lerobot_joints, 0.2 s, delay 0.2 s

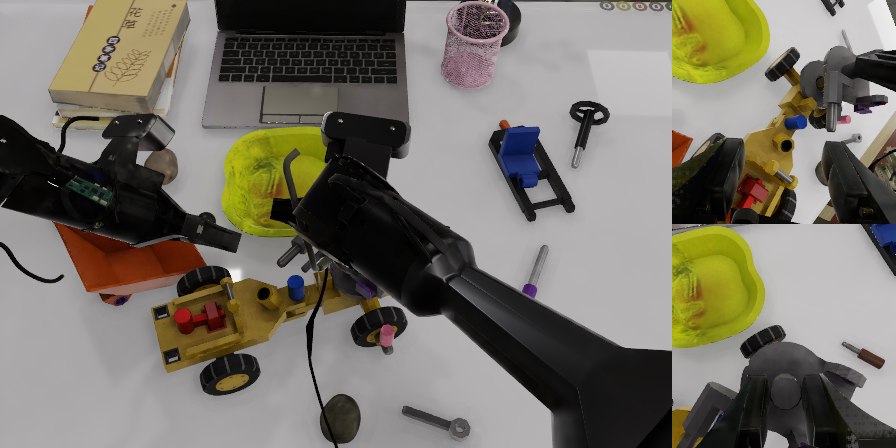R joints 40 106 -91 -29 57 67, 391 -70 154, 51 -11 -86, -21 -98 0, 20. L joints -10 110 -83 -47 63 36, 382 87 155, 15 -69 -71, -52 -67 53, 49. Camera 6 -37 726, 56 -1 -83, -1 -100 0
{"right_j1.pos": 39.8, "right_j2.pos": 106.1, "right_j3.pos": -90.8, "right_j4.pos": -29.1, "right_j5.pos": 57.2, "right_j6.pos": 67.4, "right_grip.pos": 22, "left_j1.pos": -10.3, "left_j2.pos": 109.7, "left_j3.pos": -83.3, "left_j4.pos": -47.2, "left_j5.pos": 63.5, "left_j6.pos": 36.5, "left_grip.pos": 55}

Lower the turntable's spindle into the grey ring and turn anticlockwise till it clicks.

{"right_j1.pos": 39.8, "right_j2.pos": 106.9, "right_j3.pos": -90.7, "right_j4.pos": -28.9, "right_j5.pos": 57.3, "right_j6.pos": 67.9, "right_grip.pos": 0, "left_j1.pos": -10.3, "left_j2.pos": 109.7, "left_j3.pos": -83.3, "left_j4.pos": -47.2, "left_j5.pos": 63.5, "left_j6.pos": 36.5, "left_grip.pos": 56}
